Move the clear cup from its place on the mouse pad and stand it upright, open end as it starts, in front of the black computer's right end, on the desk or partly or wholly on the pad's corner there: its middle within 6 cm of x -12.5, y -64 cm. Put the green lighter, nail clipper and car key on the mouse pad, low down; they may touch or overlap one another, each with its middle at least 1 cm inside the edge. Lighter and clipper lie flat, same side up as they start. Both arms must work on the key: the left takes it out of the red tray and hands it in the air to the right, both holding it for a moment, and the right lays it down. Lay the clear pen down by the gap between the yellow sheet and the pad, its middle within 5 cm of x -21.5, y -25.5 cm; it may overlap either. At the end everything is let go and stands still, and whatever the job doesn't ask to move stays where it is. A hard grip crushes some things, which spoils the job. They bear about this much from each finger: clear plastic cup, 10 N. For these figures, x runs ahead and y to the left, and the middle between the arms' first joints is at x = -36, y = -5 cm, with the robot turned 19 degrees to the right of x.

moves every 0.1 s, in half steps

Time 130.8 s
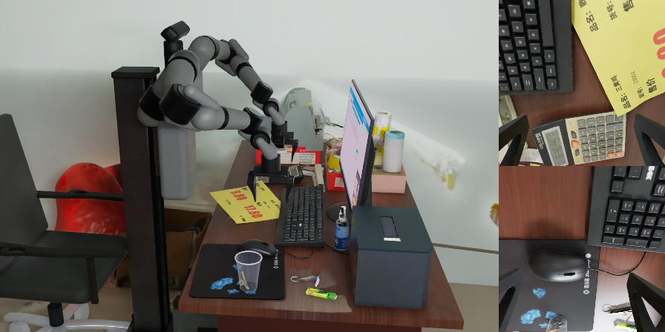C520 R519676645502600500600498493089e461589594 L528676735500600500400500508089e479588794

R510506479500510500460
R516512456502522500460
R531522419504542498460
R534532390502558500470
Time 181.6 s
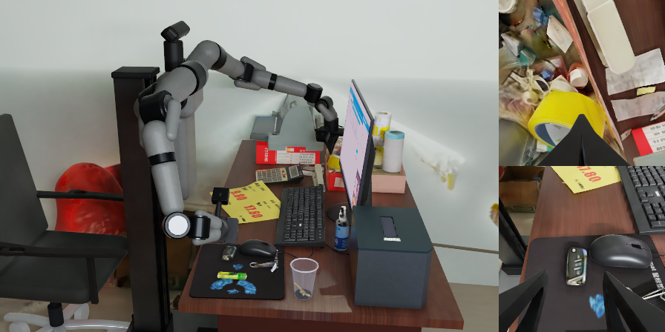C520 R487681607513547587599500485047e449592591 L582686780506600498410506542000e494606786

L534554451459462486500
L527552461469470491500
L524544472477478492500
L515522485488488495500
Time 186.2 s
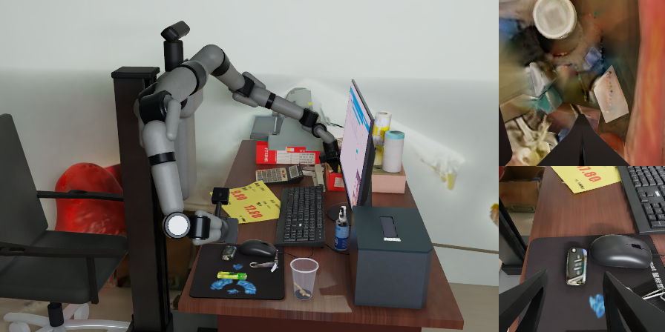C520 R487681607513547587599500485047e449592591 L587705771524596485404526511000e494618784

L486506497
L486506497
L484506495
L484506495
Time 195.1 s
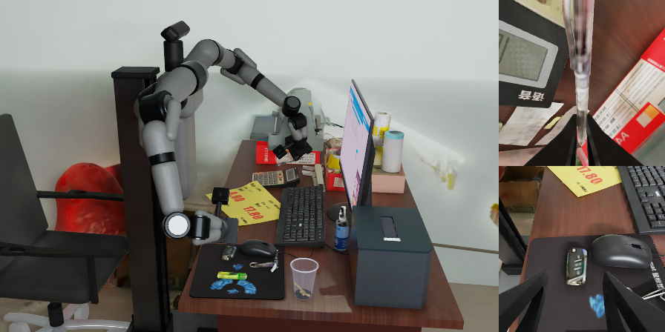C520 R487681607513547587599500485047e449592591 L546693789494585552446453570008e483596793

L468428394497492490500
L463446381493492491500
L463456379493492491500
L461470377493494491500
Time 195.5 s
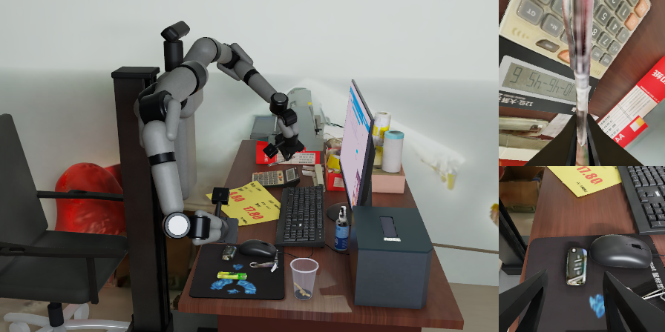C520 R487681607513547587599500485047e449592591 L537686768495587548441458569008e481592793

L460478373493494491500e526498478
L462488367493496491500e541506466
L470486364495496490500
L475490360495498488500
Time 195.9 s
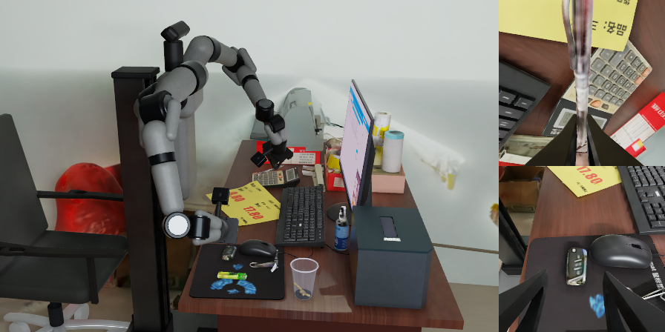C520 R487681607513547587599500485047e449592591 L525686740495590544436464567008e489596787

L467500360493498491500
L457512361493498495500e577532415
L459514359493498495500e581526392
L471512360497500492500
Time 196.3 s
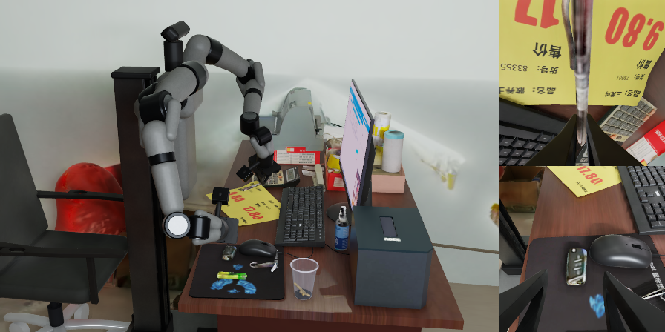C520 R487681607513547587599500485047e449592591 L514690713495591541434467567008e502605770

L481508355497502490500
L467520360
L465522359
L469524356
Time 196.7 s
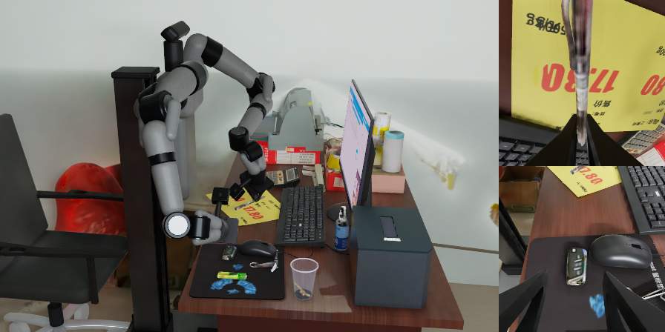C520 R487681607513547587599500485047e449592591 L507695687498591540433469568008e511612743

L463528357
L462534373
L469534384
L479534420e476516414
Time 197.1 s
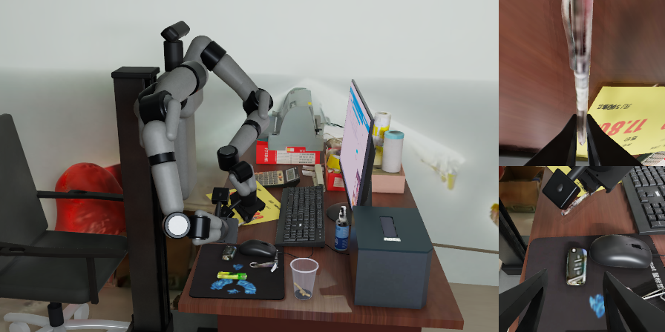C520 R487681607513547587599500485047e449592591 L500704664498591540434469568008e509619719

L485534449e480506440
L500516474
L507502487
L508496497
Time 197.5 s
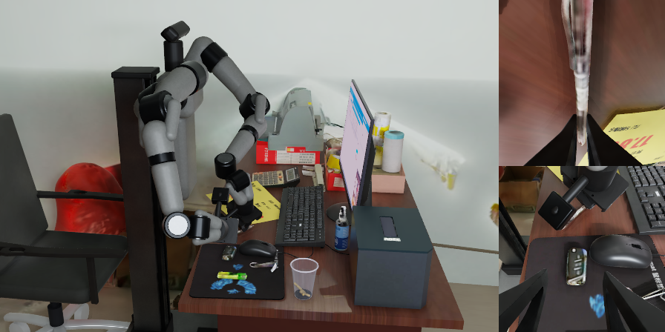C520 R487681607513547587599500485047e449592591 L499707660498591540433469568008e507621713

L508498499
L508498499
L506496497
L506496499
L506498499
L504498500
L504498500
L504498500
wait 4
L500500500500500500514
L500500500500500500514
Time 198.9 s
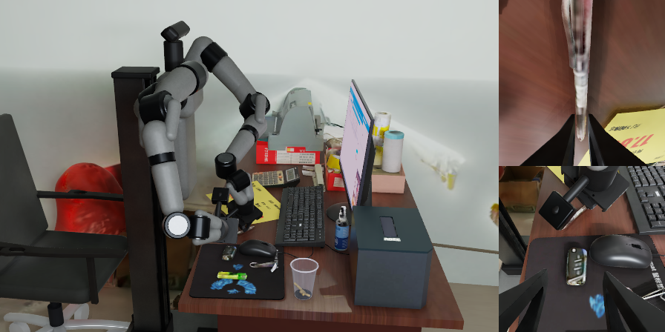C520 R487681607513547587599500485047e449592591 L499707660498591541433469568015e507620713

L500500500500500500511
Le502490496
Le502490496
hold
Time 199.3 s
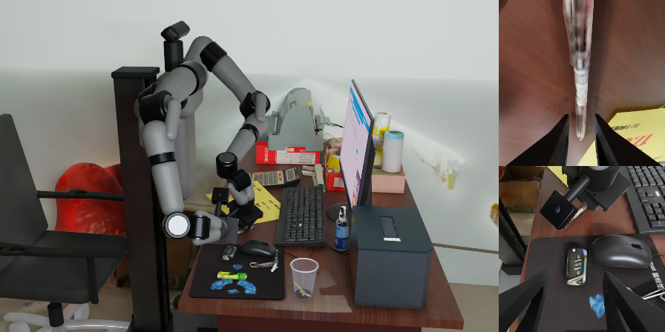C520 R487681607513547587599500485047e449592591 L499707660497591541433468567021e507619712

hold
hold
hold
hold
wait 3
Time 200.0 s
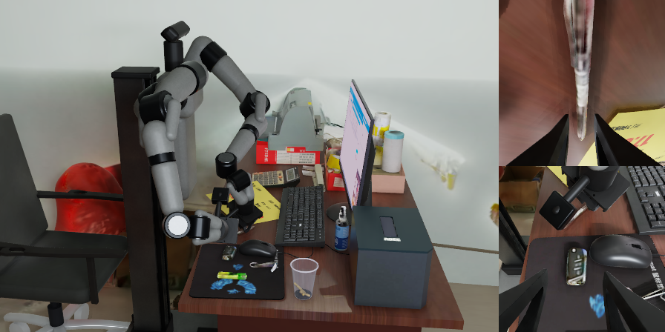C520 R487681607513547587599500485047e449592591 L499707659498591540433469567021e507619712

hold
L503474508
L507450515
L513416529
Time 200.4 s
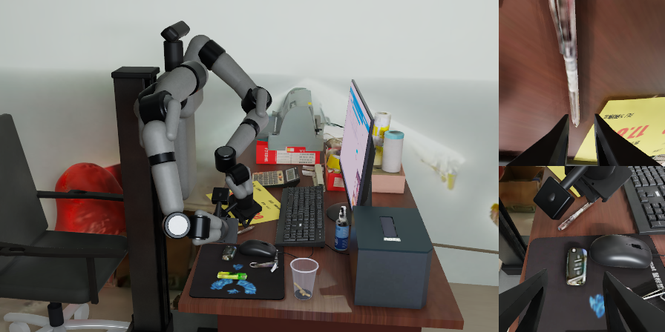C520 R487681607513547587599500485047e449592591 L499700660499592539435469570021e509614714

L522400546e527398538
L522412546e519400532
L527432532
L518466516
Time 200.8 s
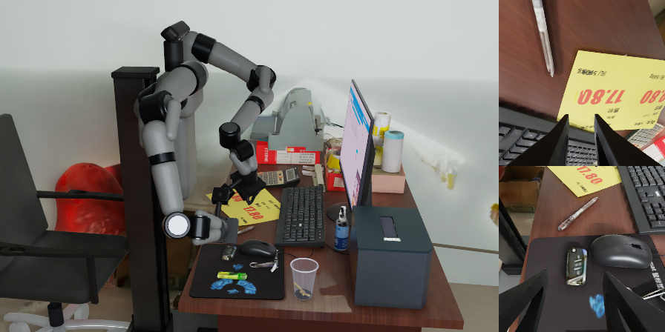C520 R487681607513547587599500485047e449592591 L502686667499592540435469569021e512599719

L505488510
L502496504
L502496502
hold
hold
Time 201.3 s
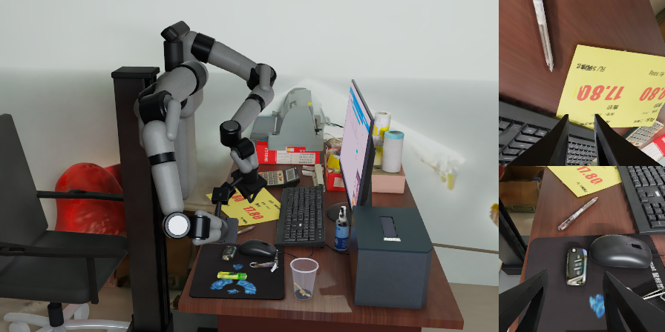C520 R487681607513547587599500485047e449592591 L503685667499592540434469569021e512598720

hold
hold
hold
hold
L504506522500496500506
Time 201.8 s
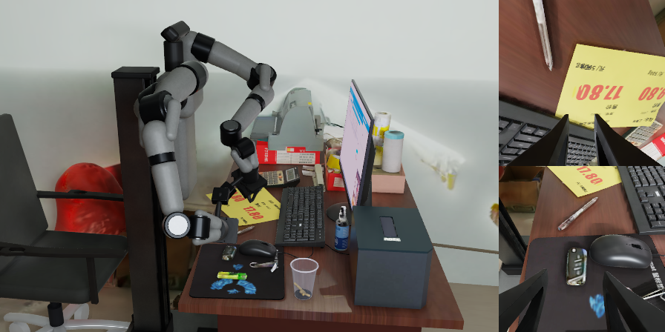C520 R487681607513547587599500485047e449592591 L503685668498592540434469568022e513598722

L508514543498494498506
L517522577497484494500
L523528600497476490500e505494574
L527530620497470486500e500496590
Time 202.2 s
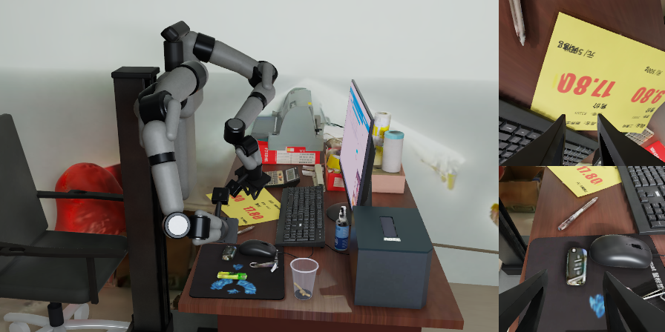C520 R487681607513547587599500485047e449592591 L505688683497592538424473560026e513598733

L528526628497468486500
L534522629497466486500
L532526630497466486500
L530528632497466486500
